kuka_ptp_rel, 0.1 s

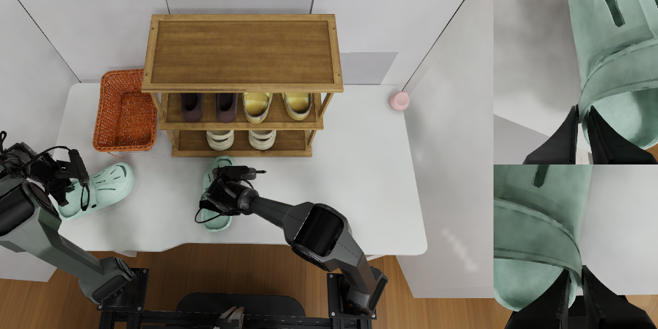R joints 59 120 -82 -3 57 59, 211 31 63, 2 -1 -100, 5 -100 1, 10. L joints 39 108 -65 -3 52 102, 259 513 86, -1 1 -100, -86 -51 1, 10. Camera -25 -31 1021, 37 2 -93, 4 -100 -1

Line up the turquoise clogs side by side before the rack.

R: PTP_REL {A1 0.02, A2 0.17, A3 0.12, A4 -0.01, A5 -0.28, A6 0.05}
R: GRIP(0.0)
L: GRIP(0.0)
